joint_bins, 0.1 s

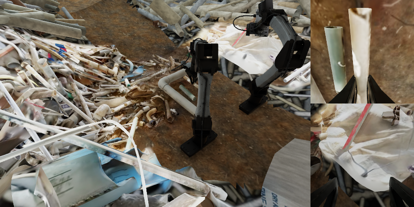R joints -33 62 75 -59 8 8, 228 -409 306, 50 -50 -71, -71 -71 0, 71. L joints -40 124 102 -69 0 -37, 316 -37 73, -2 1 -100, -6 -100 -1, 17. Camera -353 774 859, 57 -44 -69, -61 -79 0

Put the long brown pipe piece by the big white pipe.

128 128 128 128 128 128 188 128 130 123 135 128 128 0
